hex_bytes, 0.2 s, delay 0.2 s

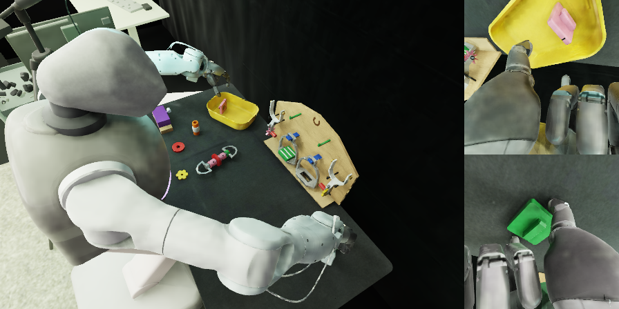R 335 910 331, 6 98 -21, -96 0 -28, 76, tips -60 -54 202, -58 -143 201, -27 -79 96, -7 -82 91, 12 -87 82. L -55 792 1044, 17 98 -9, 42 1 91, 73, tips -60 54 197, -60 141 197, -26 79 97, -7 82 92, 11 86 82. Camera 926, 0 78 63, 100 0 0

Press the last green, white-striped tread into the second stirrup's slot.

8068087EC7FC6DF8162E480080080080080080080080080080080080080080080080080080080080080037B800800800800800800800800800800800800800800800
